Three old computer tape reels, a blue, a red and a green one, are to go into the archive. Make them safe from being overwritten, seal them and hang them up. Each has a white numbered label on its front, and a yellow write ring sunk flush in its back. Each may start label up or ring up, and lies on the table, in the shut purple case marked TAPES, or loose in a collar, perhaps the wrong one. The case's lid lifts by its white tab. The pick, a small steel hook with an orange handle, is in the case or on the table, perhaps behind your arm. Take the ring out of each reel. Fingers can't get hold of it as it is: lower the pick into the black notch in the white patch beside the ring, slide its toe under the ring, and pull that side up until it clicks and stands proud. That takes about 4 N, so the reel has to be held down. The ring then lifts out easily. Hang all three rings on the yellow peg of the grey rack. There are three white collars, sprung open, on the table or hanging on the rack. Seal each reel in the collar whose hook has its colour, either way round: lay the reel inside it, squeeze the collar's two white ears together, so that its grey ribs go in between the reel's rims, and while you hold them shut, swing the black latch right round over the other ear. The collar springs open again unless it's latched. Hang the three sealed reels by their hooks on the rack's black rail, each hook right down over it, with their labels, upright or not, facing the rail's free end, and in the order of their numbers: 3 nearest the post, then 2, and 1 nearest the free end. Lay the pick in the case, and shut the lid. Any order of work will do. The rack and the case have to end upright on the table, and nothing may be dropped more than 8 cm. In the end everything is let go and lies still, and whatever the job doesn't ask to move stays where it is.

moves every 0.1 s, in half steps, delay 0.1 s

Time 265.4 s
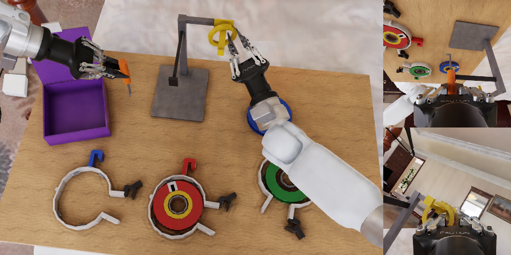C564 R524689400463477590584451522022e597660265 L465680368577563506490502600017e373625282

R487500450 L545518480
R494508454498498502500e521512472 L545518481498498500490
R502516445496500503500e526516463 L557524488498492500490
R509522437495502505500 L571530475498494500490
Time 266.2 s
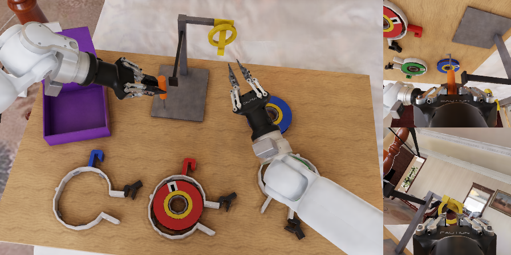C564 R525696382464481591586455524022e606661254 L485689363576564514481502598017e374628284

R531540502491502504500 L548516483
R531538504489504504478 L546518483500498500490
R538548507483506507478 L557522490500492500490
R546558508479506508486e507518480 L571530477498494498490
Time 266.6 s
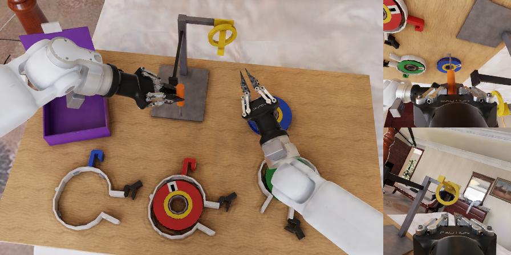C564 R532705382467488594588461526007e607662252 L496693361575563518476501597017e377631286

R532534506489504504500e505516483 L543520482
R529528505487506506500 L543520490500496500490
R530536507481506510500 L557522500500490500490
R536542506479506508500 L575530486498492500490
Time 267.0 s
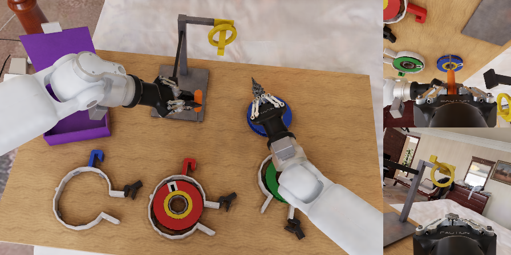C564 R537713383471497596590467527000e608664249 L504697360575563521471501596017e380632290

R523526504487504504500 L545518490
R521520504487504504500 L544516498500496500490
R523526506481506508500 L555520514500492500490
R530528507479508510500 L570526507500492500490
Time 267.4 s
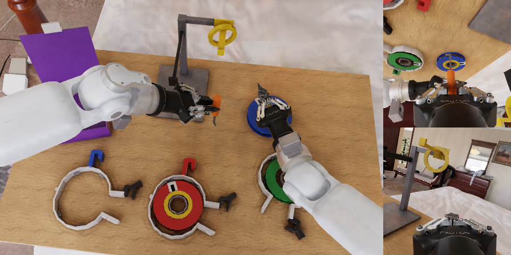C564 R542720382474510596593476528000e609664248 L517702359573563525466502594017e387635295

R518512507489504506500 L540516507
R518512507489504504500 L539514513498496500490
R523524506481506508500 L549516534500492500490
R530526507477508510500e501504496 L561520535500492500490
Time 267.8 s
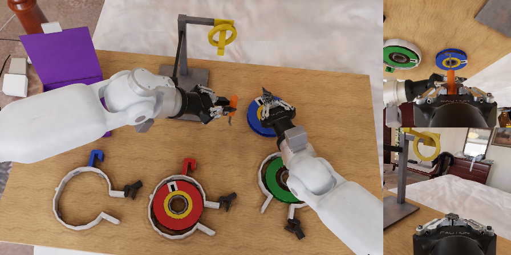C564 R546725382477521595595485527000e610663247 L527706362572563529461502592017e396638300

R520512507489504504500e501506496 L537514522
R518512507489504506500 L530508531500494500490
R521528504481506508500 L538510550500492500490
R528528507479508508500 L549512554500492500490
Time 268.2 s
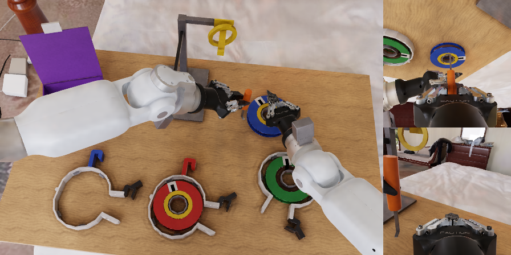C564 R549729382478530593596492525000e610663247 L535708368570563532458502591017e404640304

R516510507489504506500 L527508536500494500490
R509514506494502503500 L523506536500494500490
R507528505492502503500 L529508546500492500490
R507532503492502503500 L534510543500494500490
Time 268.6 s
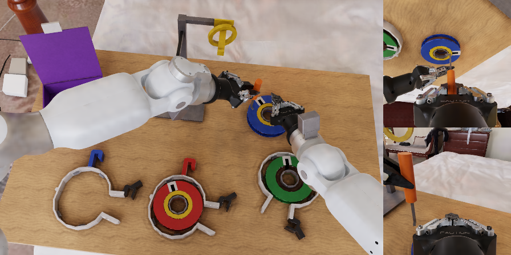C564 R553733383480539590597498523000e610663248 L542710376569563535454501589017e414642307

R507526503494502501500 L527508536498494500490
R504518501 L515506526
R500508502e498512498 L511510516
Re497510496 L508518511
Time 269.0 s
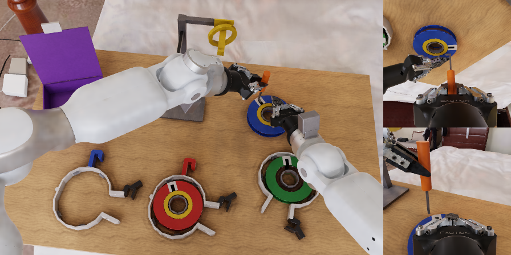C564 R554737383480542588598500522000e609664249 L548711383568564537451502587017e423643309

L508520509
L505518507500498500490
L503516508
L507516505
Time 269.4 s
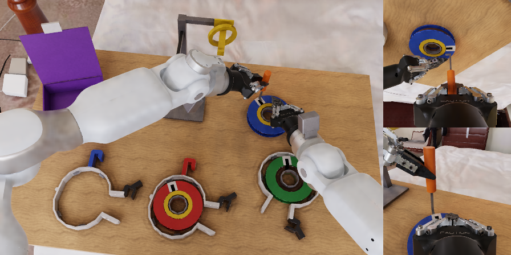C564 R554738383480543588598500522000e608665249 L549714385567564538450502586017e426645309

L505516505
L505514503
L502510502
L502504500
